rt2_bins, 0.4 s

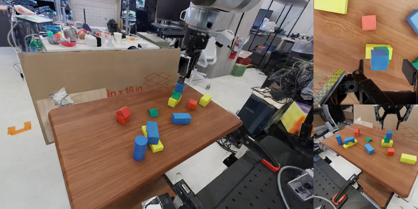R 622 -94 114, 1 0 -100, -46 89 0, 62. Camera 278 298 333, 63 -53 -57, -54 -82 17

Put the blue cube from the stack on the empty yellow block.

0 128 128 118 128 128 127 78
